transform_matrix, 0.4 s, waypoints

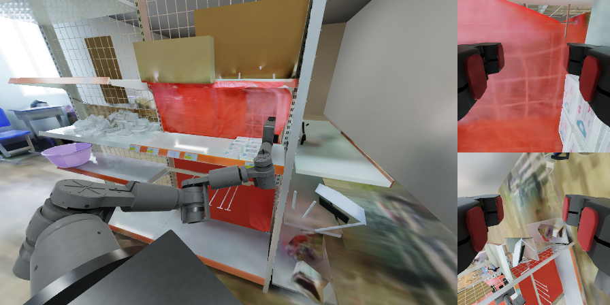R 256 -511 140, 77 -1 -64, -64 4 -77, 106. L 959 426 93, 92 39 -6, -8 3 -100, 106. Base. Head 40 26. Camera 116 30 376, 68 59 -43, 65 -76 0
right matrix: -0.030 -0.636 0.771 0.256 -0.999 0.036 -0.008 -0.511 -0.023 -0.771 -0.637 0.140; gripper: 0.106
left matrix: 0.390 -0.079 0.917 0.959 -0.919 0.026 0.393 0.426 -0.055 -0.997 -0.062 0.093; gripper: 0.106
base: 0.000 0.000 0.000
head: 0.699 0.450

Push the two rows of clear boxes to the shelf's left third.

right matrix: -0.030 -0.636 0.771 0.256 -0.999 0.037 -0.008 -0.511 -0.023 -0.771 -0.637 0.140
left matrix: 0.390 -0.079 0.917 0.952 -0.919 0.026 0.393 0.444 -0.055 -0.997 -0.062 0.093
base: 0.000 0.000 0.001
